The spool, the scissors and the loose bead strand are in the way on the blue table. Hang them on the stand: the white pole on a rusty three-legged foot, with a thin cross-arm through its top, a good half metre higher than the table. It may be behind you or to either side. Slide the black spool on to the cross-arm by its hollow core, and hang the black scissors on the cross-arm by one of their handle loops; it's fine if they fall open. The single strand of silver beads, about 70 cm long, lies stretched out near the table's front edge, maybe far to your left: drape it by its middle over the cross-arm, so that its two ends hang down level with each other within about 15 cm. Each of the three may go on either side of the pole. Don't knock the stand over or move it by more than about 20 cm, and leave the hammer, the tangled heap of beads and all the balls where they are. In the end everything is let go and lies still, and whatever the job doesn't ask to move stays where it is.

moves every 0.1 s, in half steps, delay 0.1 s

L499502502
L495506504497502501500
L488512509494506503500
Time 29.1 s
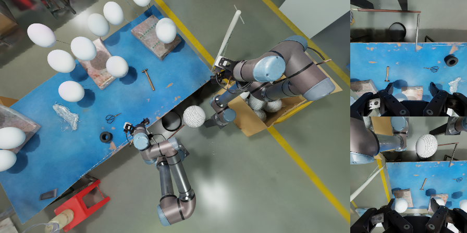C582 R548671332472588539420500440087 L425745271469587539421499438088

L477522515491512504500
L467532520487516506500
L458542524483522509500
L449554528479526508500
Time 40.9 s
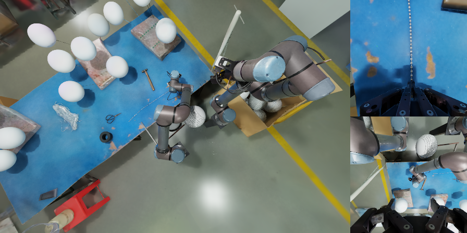C582 R548671332472588539420500440087 L488867384500600500450500587003

hold
hold
hold
hold
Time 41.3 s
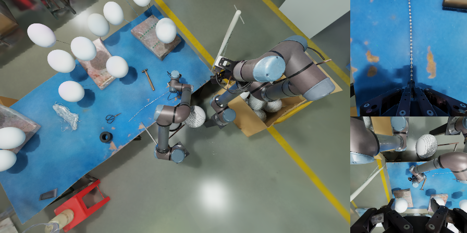C582 R548671332472588539420500440087 L489867384500600500450500587003

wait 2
L498498499500500500540
L498498499500500500540
L498496499500500500540
L498496499500500500540
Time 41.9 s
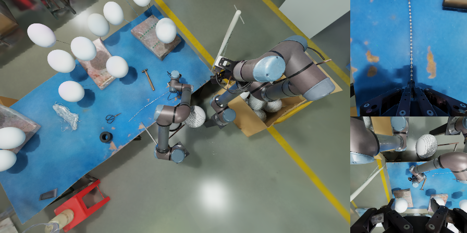C582 R548671332472588539420500440087 L489867384500600500450500587006

L500484500500500500540
L500472500500500500540
L500460500500500500540
L499454502500500500540
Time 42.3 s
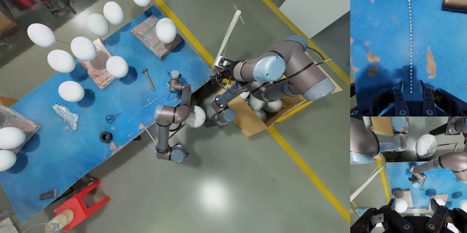C582 R548671332472588539420500440087 L489866384500600500450500587045

L501456503500500500540
L501454503500500500533
L501452503500500500519
L501450503500500500507
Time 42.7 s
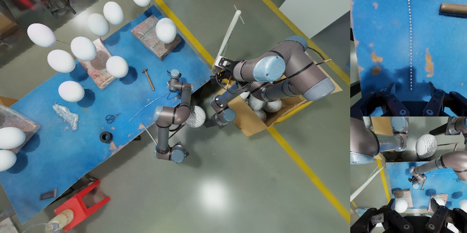C582 R548671332472588539420500440087 L489861384500600499450501587084

L501448503
L501454503
L501464503
L501476503
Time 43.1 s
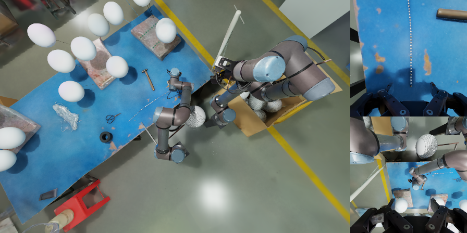C582 R548671332472588539420500440087 L489856384500600499450501587088

L501484503
L501490503
L501494503
L501496503
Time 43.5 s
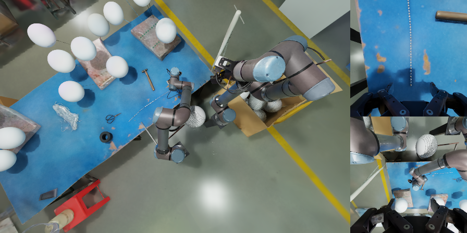C582 R548671332472588539420500440087 L489854384500600499450501587088

hold
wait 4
L474502494
L405504481494500499500
L309508454489500496500
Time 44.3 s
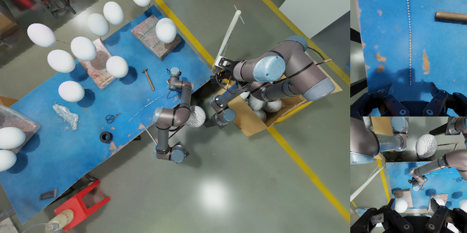C582 R548671332472588539420500440087 L488853384500600500450500587088

L211514415481498489500
L246512422484498491500
L310512437488498493500
L277512406487498487500
